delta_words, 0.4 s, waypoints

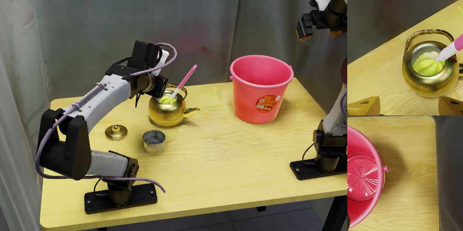R 453 543 1115, -8 87 48, 99 -1 17, 94. L -68 630 982, 12 54 83, 93 24 -29, 46. Camera 852, 0 61 79, 100 0 0

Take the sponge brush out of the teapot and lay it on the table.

L right 75 down 36 away 15 tipaway 16 cw 15 tipleft 9 close 1
